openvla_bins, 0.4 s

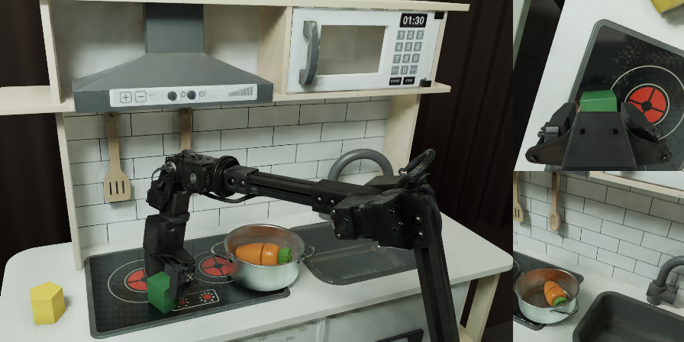R -121 146 616, -17 94 29, -67 -33 67, 48. Camera 416, 4 -92 -38

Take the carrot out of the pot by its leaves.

129 120 124 129 129 127 255
